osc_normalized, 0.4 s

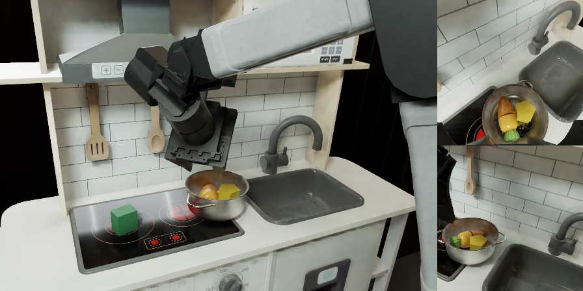R 419 109 107, 59 -50 -63, -65 -76 0, 50. Camera -113 341 394, 83 -40 -38, -42 -91 5

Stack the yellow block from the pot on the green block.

[0.053, -0.195, -0.146, 0.051, 0.031, -0.073, -0.27]
